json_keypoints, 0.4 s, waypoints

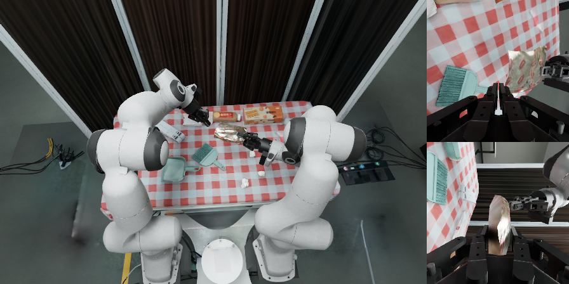R 470 -131 171, 44 90 0, 0 0 100, 29. L 531 27 216, -23 -57 -79, -29 -74 61, 4. Camera -177 15 1236, 51 -1 -86, -4 -100 -1
{"right": {"points": [417.4, -238.5, 171.0, 470.3, -130.8, 146.2, 470.4, -130.7, 195.3]}, "left": {"points": [559.0, 94.8, 311.1, 527.9, 17.8, 223.7, 534.7, 35.5, 208.9]}}

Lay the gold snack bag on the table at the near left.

{"right": {"points": [417.6, -238.6, 170.9, 470.3, -130.8, 146.3, 470.4, -130.8, 195.2]}, "left": {"points": [563.1, 107.7, 281.3, 519.5, -1.8, 236.3, 537.4, 43.6, 175.7]}}
